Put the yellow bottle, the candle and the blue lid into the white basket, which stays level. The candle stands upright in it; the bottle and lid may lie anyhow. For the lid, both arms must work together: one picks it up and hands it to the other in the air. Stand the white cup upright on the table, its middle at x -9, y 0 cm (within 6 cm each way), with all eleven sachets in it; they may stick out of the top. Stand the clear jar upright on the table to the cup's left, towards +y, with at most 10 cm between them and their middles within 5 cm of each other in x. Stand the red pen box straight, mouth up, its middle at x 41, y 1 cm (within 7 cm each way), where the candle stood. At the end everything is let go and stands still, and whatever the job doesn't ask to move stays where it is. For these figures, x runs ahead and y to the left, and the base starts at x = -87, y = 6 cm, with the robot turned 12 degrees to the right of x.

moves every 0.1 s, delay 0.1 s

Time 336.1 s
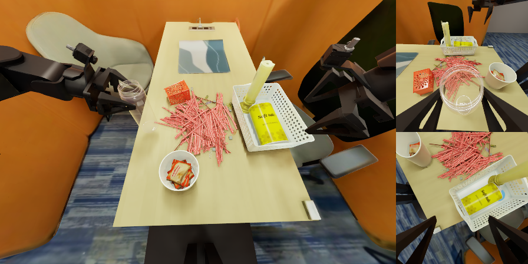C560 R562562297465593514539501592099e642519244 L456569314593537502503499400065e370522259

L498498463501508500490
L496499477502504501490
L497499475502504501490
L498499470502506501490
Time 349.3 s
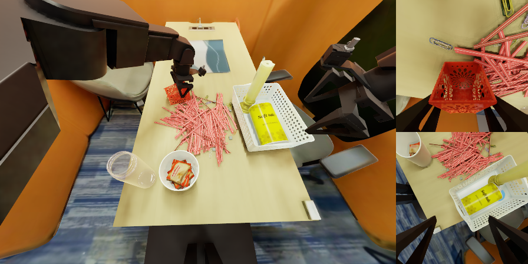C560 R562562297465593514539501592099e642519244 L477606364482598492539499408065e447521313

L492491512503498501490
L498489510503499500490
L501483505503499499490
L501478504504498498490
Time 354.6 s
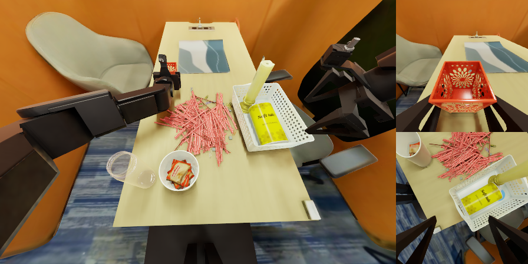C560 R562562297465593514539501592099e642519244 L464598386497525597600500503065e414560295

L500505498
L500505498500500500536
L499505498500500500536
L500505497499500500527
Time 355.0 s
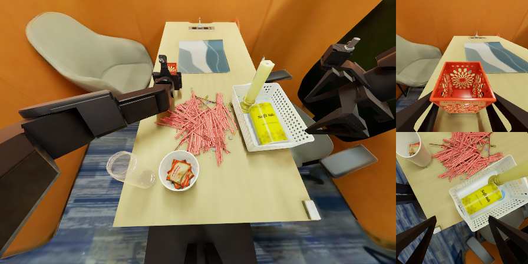C560 R562562297465593514539501592099e642519244 L464598387497524597600500503093e414560295

L500505497499500500507
L500503498
L500502499
hold
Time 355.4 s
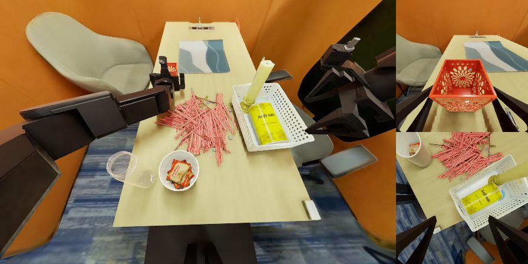C560 R562562297465593514539501592099e642519244 L464599386497525597600500503099e414561295

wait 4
L500495494
L500490488
L503481478500503500500
L499476473499503500500
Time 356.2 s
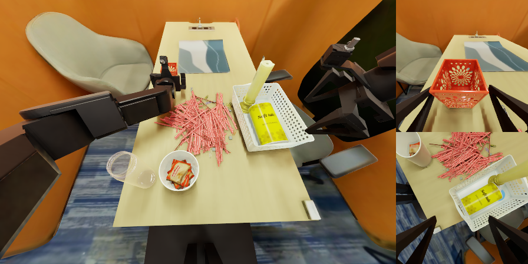C560 R562562297465593514539501592099e642519244 L466598383497526597600500503099e413560294

L495473468496505502500
L499469465495507502500
L503466466494510502471
L503471467491512502471
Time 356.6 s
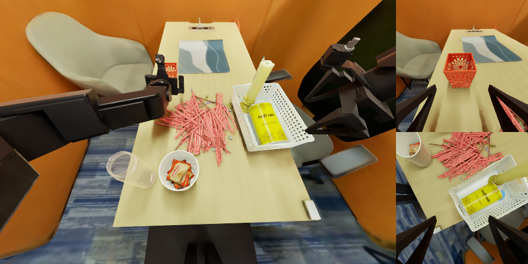C560 R562562297465593514539501592099e642519244 L466592370502535593600501497093e405554292

L500479468489513503483e473468492
L498483468487513503500e474469490
L497484470487512504500
L498482471487512504500
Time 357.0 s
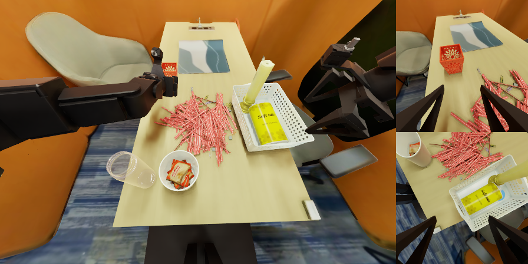C560 R562562297465593514539501592099e642519244 L468587357517553583598502479069e396543290

L499485470487511504500
L498490469487511504500
L500496468486510506500
L499499468486508507500
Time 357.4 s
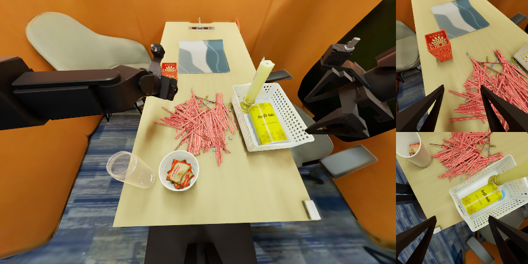C560 R562562297465593514539501592099e642519244 L470585344526571566593501462069e392533288

L504504467486508508467e501489502
L505509466485507509467e505493505
L505504481492505505480
L509505480492505505500
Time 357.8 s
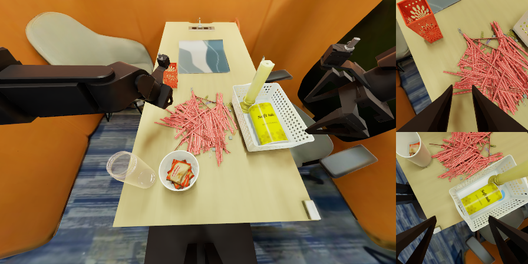C560 R562562297465593514539501592099e642519244 L471589331522586546589502454034e392528289

L511508472488506507500
L513506477491506505500
L511505479492506505500
L507506479491505506500
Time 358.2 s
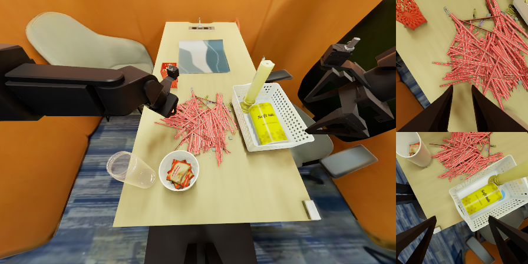C560 R562562297465593514539501592099e642519244 L474593323517593531586501449035e396528293

L509506478491506506500
L507502486495504503500
L505500490496503503500
L503501489495502503500
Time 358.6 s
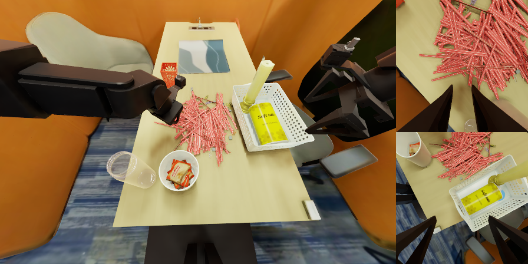C560 R562562297465593514539501592099e642519244 L476596316513597521583501445035e400527295

L505502489496503503500e508501505
L504501491496503503500
L504500493498502502500
L505500494498502501500
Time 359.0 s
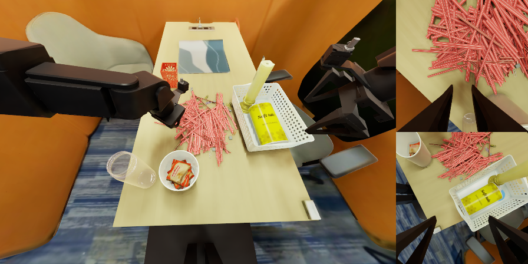C560 R562562297465593514539501592099e642519244 L477597313510598516582501443035e402527297

L503502492497503502500
L503502491496502502500
L503502492497502502500
L502500496
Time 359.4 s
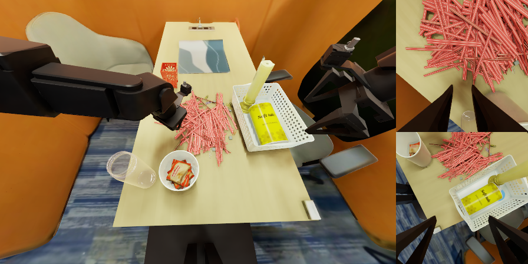C560 R562562297465593514539501592099e642519244 L478597311509599512581500441035e403527298

L500500498
hold
hold
hold
hold
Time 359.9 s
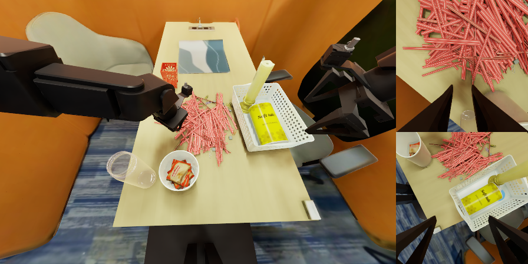C560 R562562297465593514539501592099e642519244 L478598311508599511581500441035e404528298

L501500498
hold
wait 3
L500506500500501500489
L500513500500503500489
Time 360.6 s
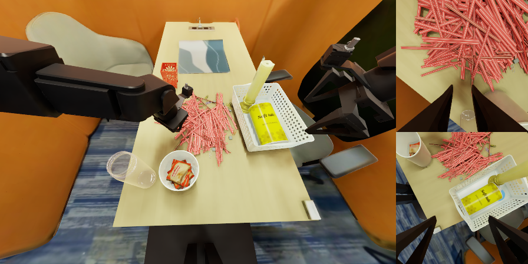C560 R562562297465593514539501592099e642519244 L478598310508599511580500440033e404528298

L499518501500503500494
L498520503500502500500
L497521504
L497519505
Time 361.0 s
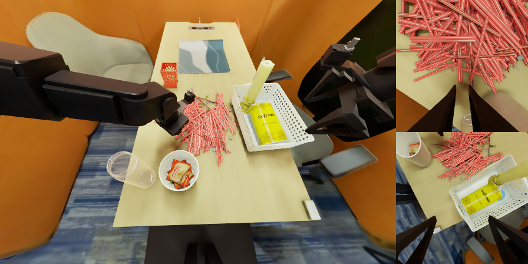C560 R562562297465593514539501592099e642519244 L479603309509599509576499436023e405530298

L497512505
L498511504
L499511505
L499512503
